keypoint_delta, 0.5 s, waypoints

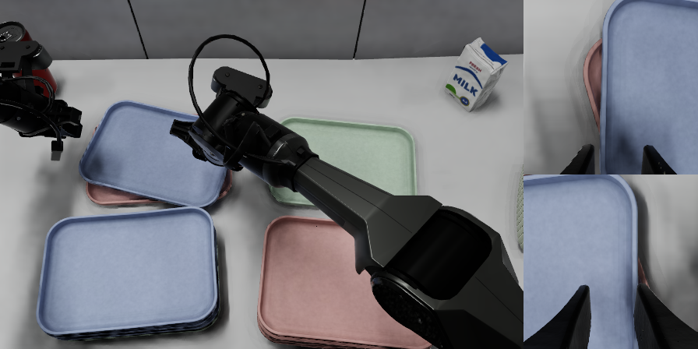R -68 636 408, -12 89 44, 94 24 -25, 23. L -304 629 443, 31 91 28, 94 -25 -22, 23. Camera 724, -1 87 50, 100 1 0

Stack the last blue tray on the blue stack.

R503557508496499501504501498 L504562509504500493496502497
